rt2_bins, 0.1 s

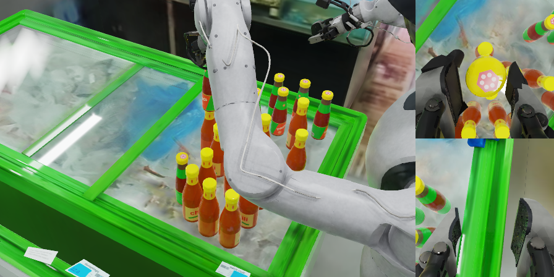R 415 -493 328, 80 10 -59, 13 -99 0, 48. L 560 -68 445, 40 -53 -75, -79 -61 2, 36. Camera 124 732 998, 36 -64 -68, -87 -49 0

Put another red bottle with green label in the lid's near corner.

0 133 122 128 128 128 128 152 116 110 127 127 126 119 212
